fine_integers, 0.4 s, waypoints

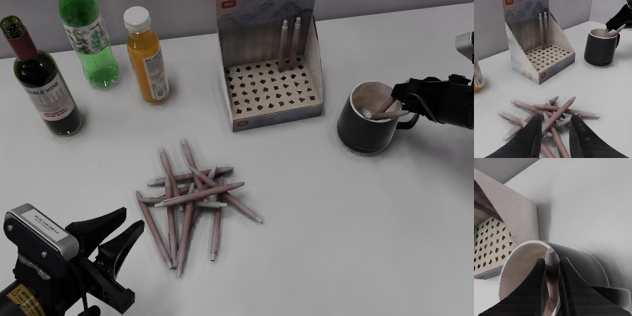R 429 -279 108, 71 42 -57, -2 -79 -61, 9. L 242 140 167, 68 -66 -31, -69 -72 0, 21. Camera 13 38 697, 49 -7 -87, -13 -99 0
42948,-27884,10770,-23300,3517,-9555,930,24208,14010,16739,20789,-8379,15006,2106

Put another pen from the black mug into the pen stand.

43270,-29029,12483,-23376,3518,-9516,0,24185,13981,16758,20766,-8391,15009,2089
